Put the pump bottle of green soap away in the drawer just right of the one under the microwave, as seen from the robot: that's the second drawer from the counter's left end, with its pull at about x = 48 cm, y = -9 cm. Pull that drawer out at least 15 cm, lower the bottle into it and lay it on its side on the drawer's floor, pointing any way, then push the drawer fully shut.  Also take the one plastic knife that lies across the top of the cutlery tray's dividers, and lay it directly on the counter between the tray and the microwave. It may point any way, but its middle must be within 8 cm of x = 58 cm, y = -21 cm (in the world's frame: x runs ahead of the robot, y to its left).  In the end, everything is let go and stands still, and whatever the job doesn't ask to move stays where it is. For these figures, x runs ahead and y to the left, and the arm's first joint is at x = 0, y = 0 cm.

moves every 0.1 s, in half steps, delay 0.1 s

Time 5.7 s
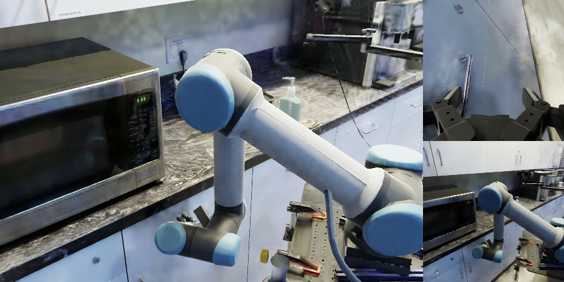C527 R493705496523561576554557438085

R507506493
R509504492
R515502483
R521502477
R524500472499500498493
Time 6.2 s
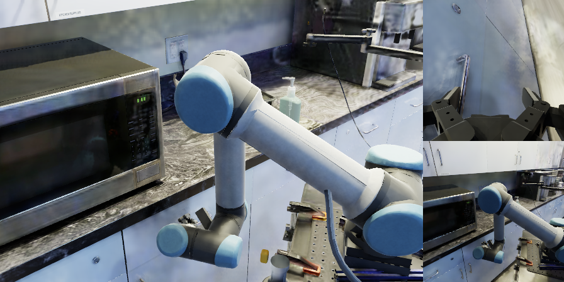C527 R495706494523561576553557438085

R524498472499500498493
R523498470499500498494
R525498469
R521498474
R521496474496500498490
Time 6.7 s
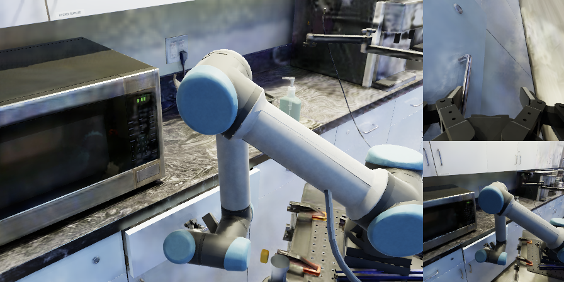C527 R499706488523561576554557438078

R520496472496500498490
R523496470496500498490
R525498469
R523496470498500497500
R523496470
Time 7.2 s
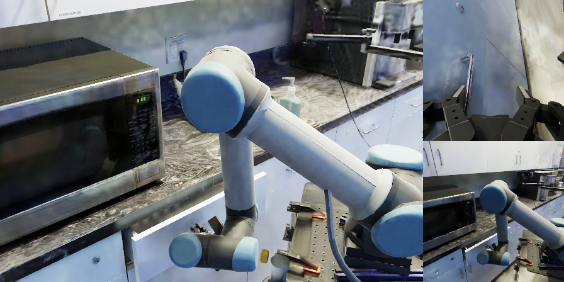C527 R504705483524562575554556437068

R522496471495500496500
R517496479
R517496479496500498490
R518496476499500498490
R522494471499500498490
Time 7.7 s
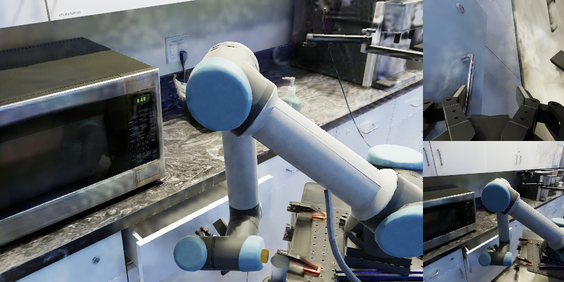C527 R508704477525563574555554436059

R523496470498500497500
R524496472
R523496470496500498500
R523494470
R516496480
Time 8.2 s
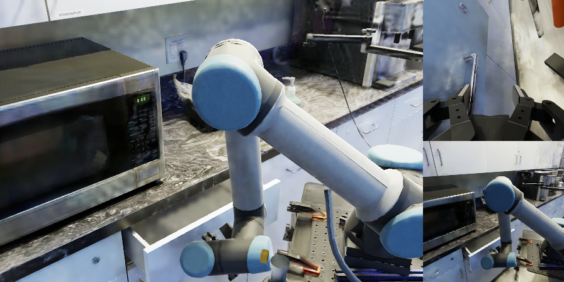C527 R512703471526564572556551435058

R517496482498498497500
R517498479
R524498472
R524500472497500499500
R524498472
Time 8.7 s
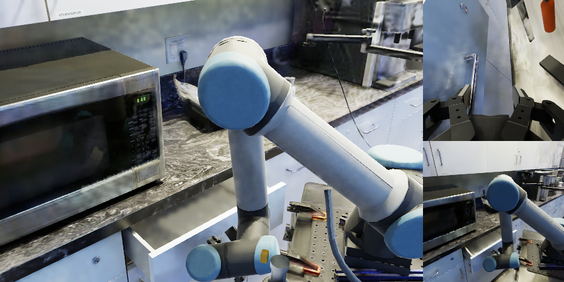C527 R516703467526564572557550435058

R524498472496500498500
R518498481
R518500481
R519500478
R522500476
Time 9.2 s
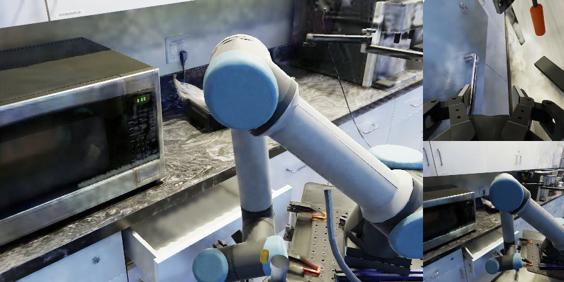C527 R520703462527565571557549434058

R519498478
R517498482
R513498487
R511500491
R504498495
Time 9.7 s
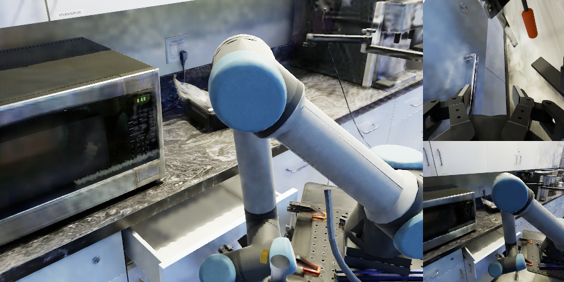C527 R523703459527565571557549434058

R501496497
R497488492
R494482484
R492478477
R491478475
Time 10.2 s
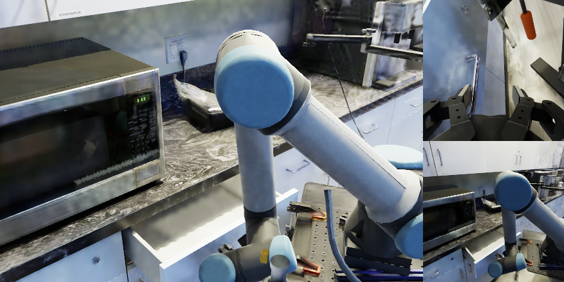C527 R523700457527565571557548434058

R488476474
R492474477
R494472477
R498470479
R497478485
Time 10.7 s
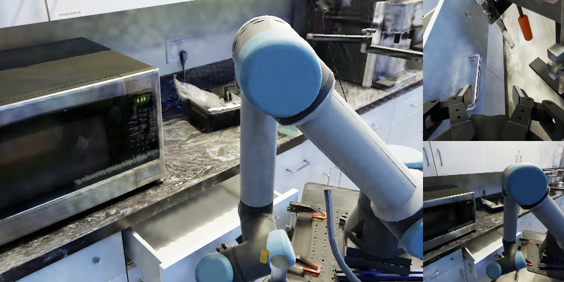C527 R521695452527565571557548434058

R499476488500500500527
R502474489500500500527
R504466488500500500526
R503474491498500501513
R503484493
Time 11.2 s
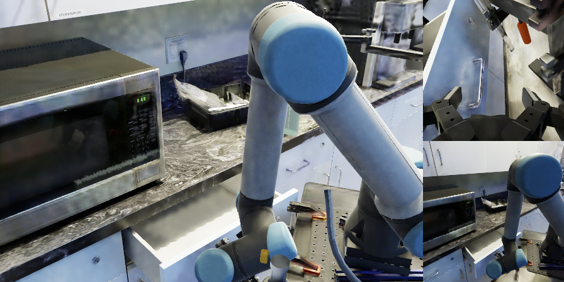C527 R522690450527565571557548434084

R502494496
hold
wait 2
R499494498499498498500
R493480497493494497500
R486462493486486493500
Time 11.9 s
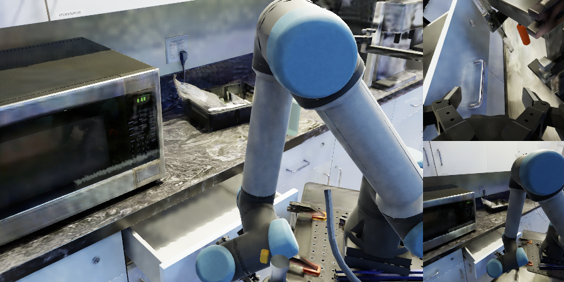C527 R522688449527566570558547434085

R480446492478478493500
R477438491476472492500
R480436492476470492500
R482440491478472493500
R486450493482476495500
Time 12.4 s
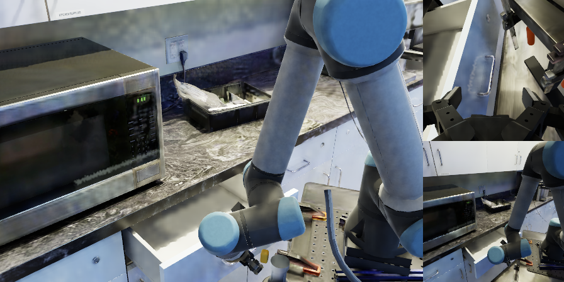C527 R517675446518576562574532440085

R492466496489484498500
R497484499494492499500
hold
hold
hold
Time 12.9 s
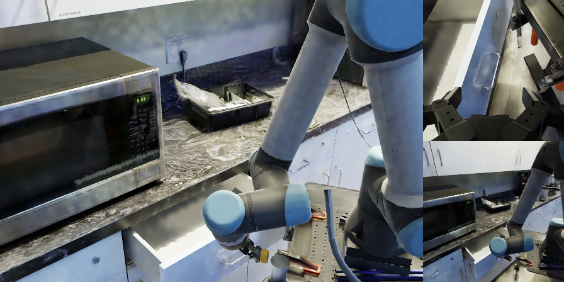C527 R516671446514579560578528444085

hold
R497500507
R489498517
R478494536
R467492558501498497500
R459488580
R454484600502498496500
R455478621503498498500
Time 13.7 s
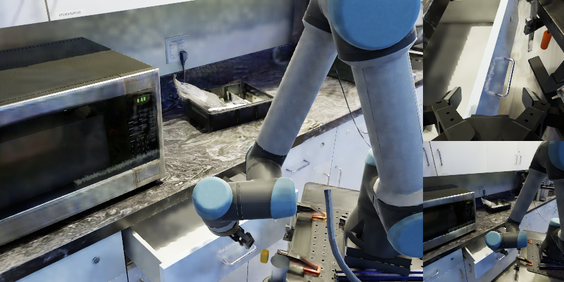C527 R510669457515579560579527445085

R458476643506498494500
R470472661507498493500
R481468678508500490500
R501462689509502489500
R519460699510502486500
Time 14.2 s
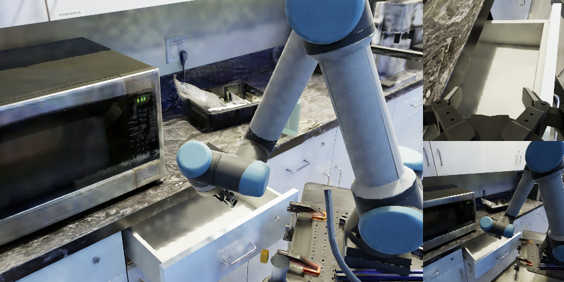C527 R503661495518575564581526447085

R541456703511504483500
R562454701511504481500
R582452695512508478500
R601454685512508478500
R616454675509510477500
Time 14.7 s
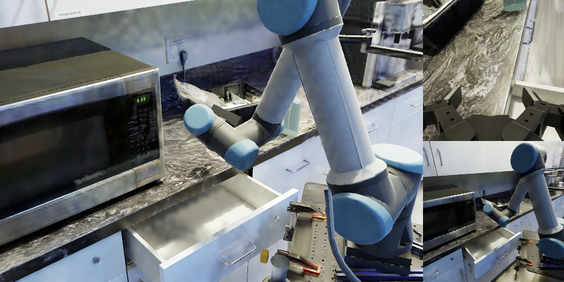C527 R516651536530566569582519446085

R626454657506510477500
R630456637505512475500
R630460616505512475500
R624466596502512477500
R612470579501510480500
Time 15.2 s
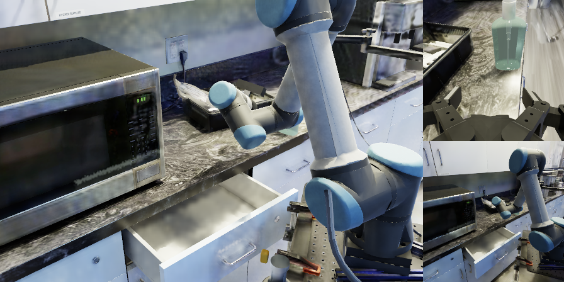C527 R544641567547556569579508440085

R593476561500508486500
R569484543501506487500
R543492524500504493500
R519498511
R506502506
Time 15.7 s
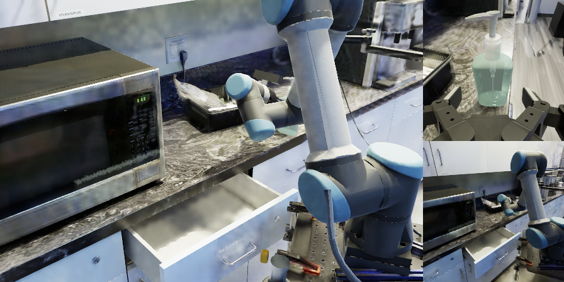C527 R561636578556550566577500436085

hold
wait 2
R506508508
R511514517
R517518522
R517518522
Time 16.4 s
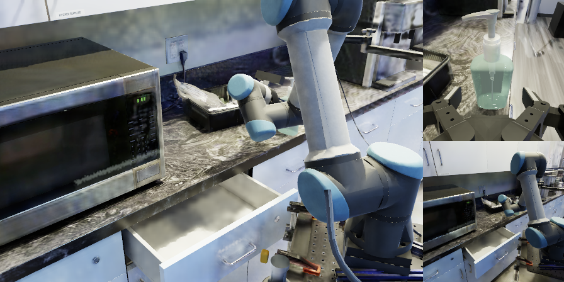C527 R562637580556550566577500436085

R517518522
R518520524
R513516520
R514516517
R515514519
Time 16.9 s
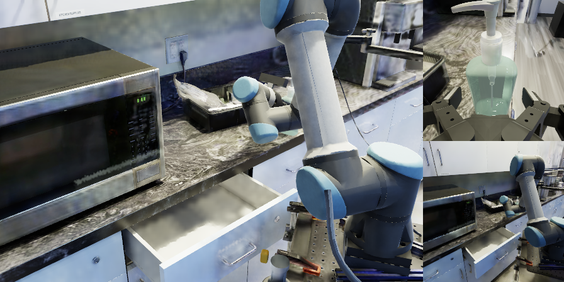C527 R566641585556550566577500436085

R516516521
R516516521
R515516519
R513514516
R509512513
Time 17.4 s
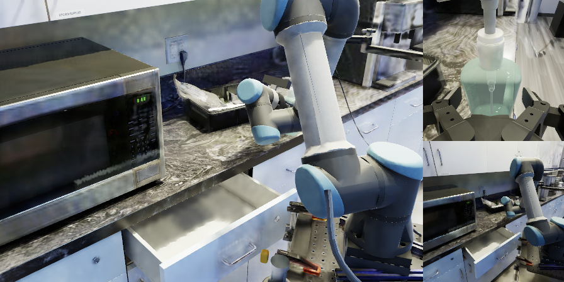C527 R570644589556550566577500436085

R508510512
R507508510
R503506505
R499504503500500500460
R499502503500500500460
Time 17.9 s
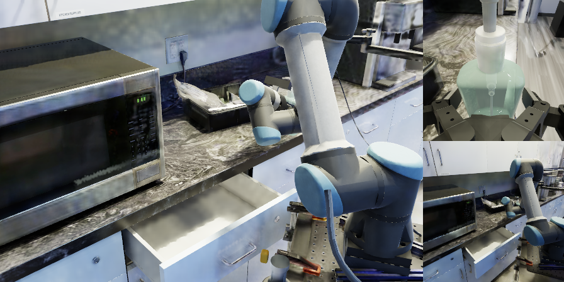C527 R571645590556550566577500436084

R501502502500500500460
R500502500500500500460
R500502500500500500460
R500502500500500500460
hold
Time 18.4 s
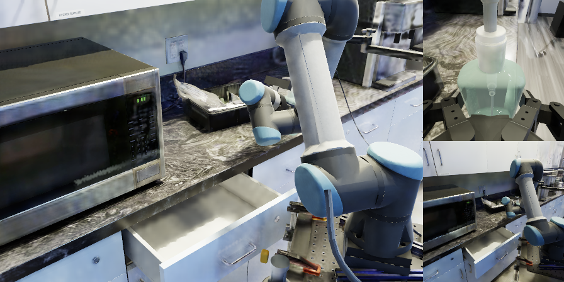C527 R571645591556550566577500436070

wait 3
R500492500
R500482500
R500472500
R500466500
R500460500
R499458498
R499466498
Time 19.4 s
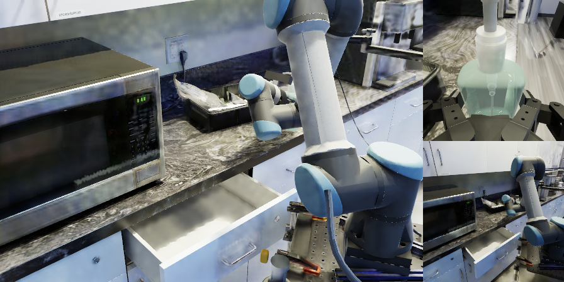C527 R571639591556550566577500436070

R501478497
R502488499
R500490500
R500490500
R500490500
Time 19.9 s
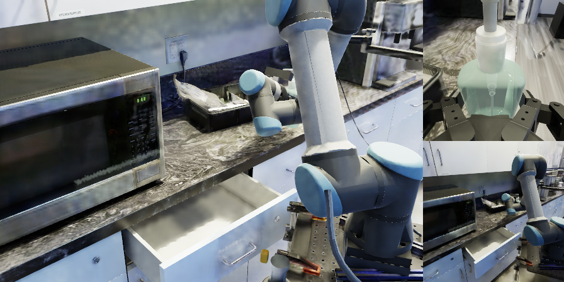C527 R571638591556550566577500436070

R500492500
R500496500
hold
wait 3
R494498494497498502490
R480496480491492508490
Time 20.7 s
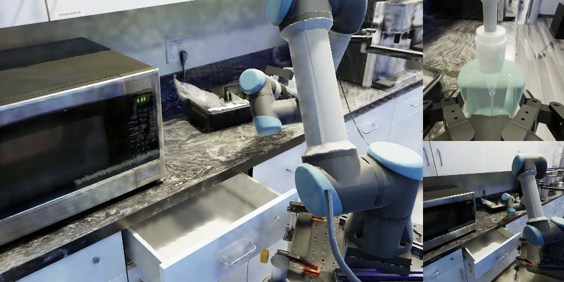C527 R571637591556550566577500436070

R458492456483486518490
R440494424476480528490
R427498390469478537490
R419506357463476542490
R417514327459480544490
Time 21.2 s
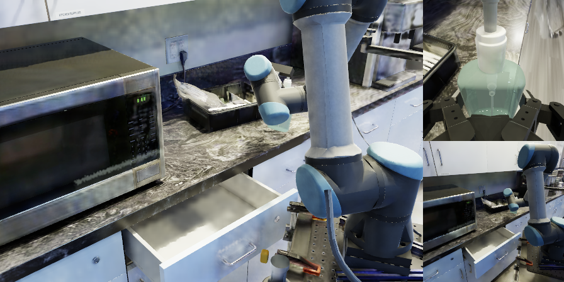C527 R558636572533572561584507447070

R420520311458482545490
R428524305458488542490
R441524321462490537490
R455522352470494527490
R473516405481498518490
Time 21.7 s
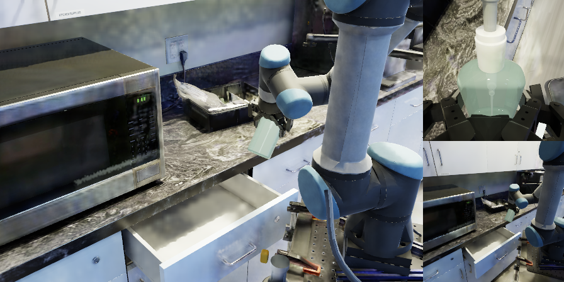C527 R544640535504592539586517452070

R487508456491500508490
R497504488
R501504497
hold
R501504497
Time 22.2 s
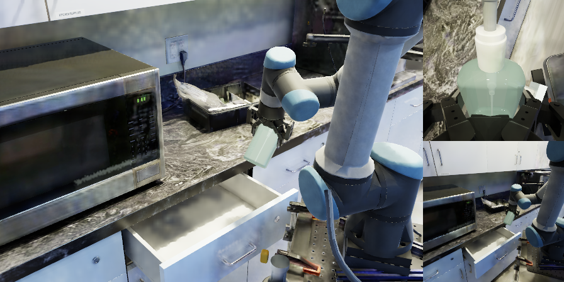C527 R542641526498594534585519451070

hold
R487512492495500503490
R453536476484502513490
R408568448469506525490
R368596417452510537490
R350606386440514540490
R347606364432518538490
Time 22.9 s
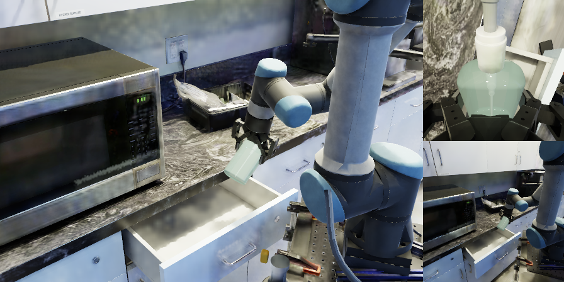C527 R525654516483598514580522443070

R361594352429522530490
R383576357431522522490
R413554383442518514490
R446534423462512508490
R475516466482506502490
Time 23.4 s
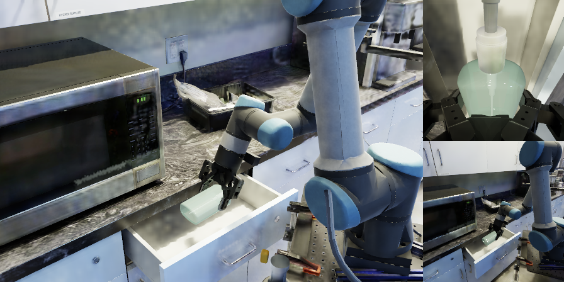C527 R497672485462587469566501425070

R492504491
hold
hold
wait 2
R498512501
R498524501
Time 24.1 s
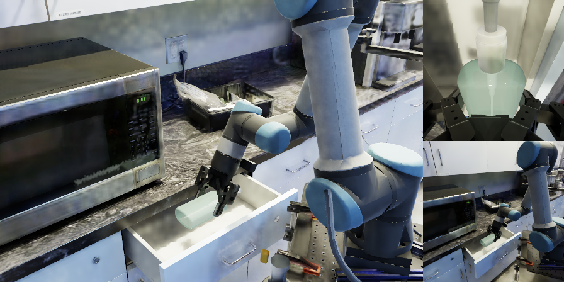C527 R496673484462587467565500424070

R498534504
R498534504
R498534504
R497532502
R497532502
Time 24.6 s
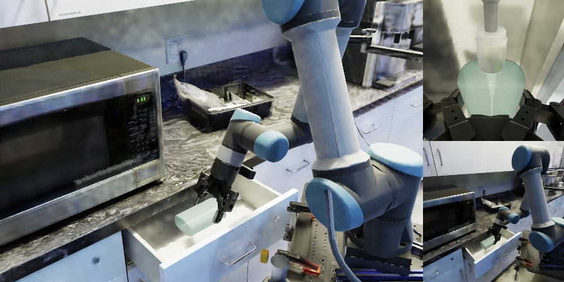C527 R496680484462587467565500424070

R498532504
R499534503
R499534503
R497534502
R498534504
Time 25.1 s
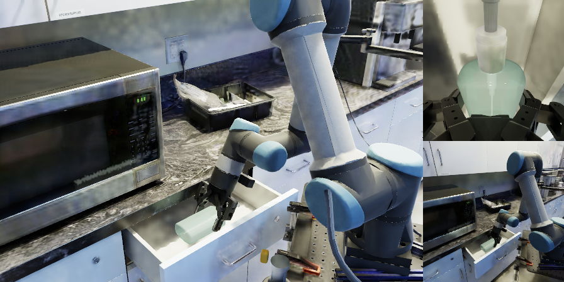C527 R496688484462587467565500424070

R498534504
R499528503
R498528504
R498528504
R498534504
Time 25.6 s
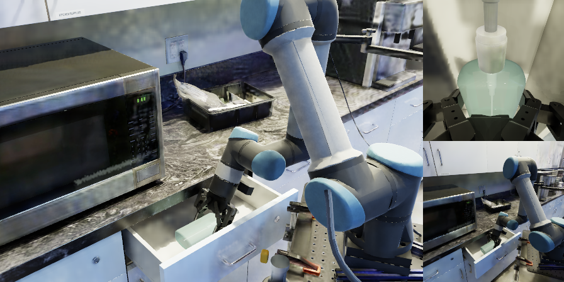C527 R495695485462587467565500424070

R497534502
R497530502
R497530502
R498530504
R498522504
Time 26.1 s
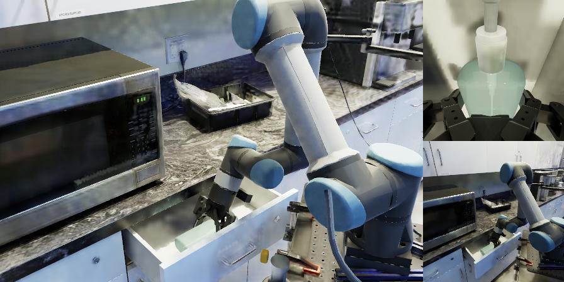C527 R495702486462587467565500424070

R498514501
R500510500
R500508500
hold
R498500501500500500515
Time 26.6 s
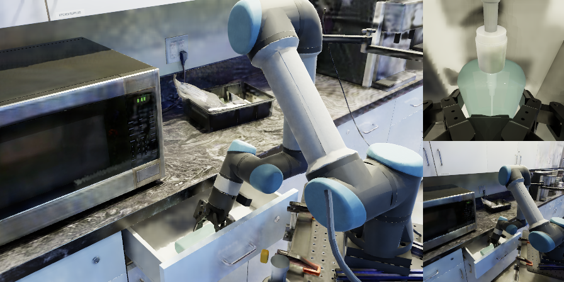C527 R495704486462587467565500424070

R500500500500500500515
R500500500500500500515
R500500500500500500510
hold
hold
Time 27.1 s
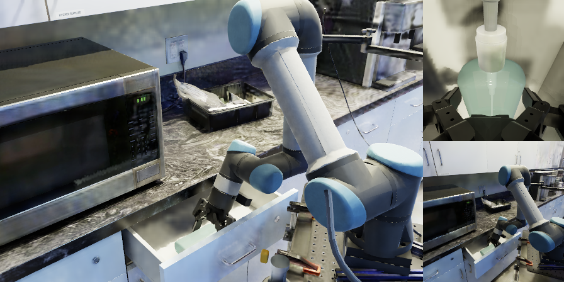C527 R494704486462587467565500424085

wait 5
R502488499
R503476498
R503466498
R503466498
R502472499
R502472499
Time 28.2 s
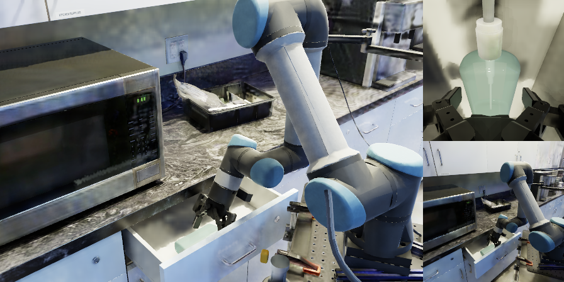C527 R495698485462587467565499424084

R502470499
R502466499
R502466499501500502475
R503466498501500502475
R505466497500500500476
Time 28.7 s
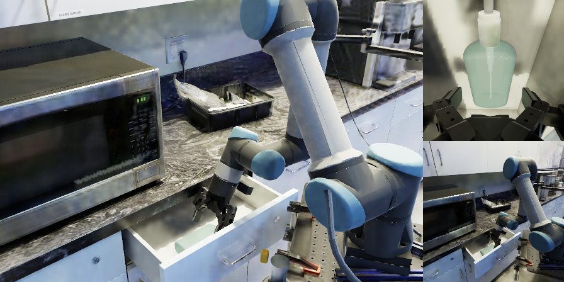C527 R495692485462586467565500424076

R503470498500500500491
R505470497500500500477
R506470494500500500477
R506466494500500500478
R506466494502500499493
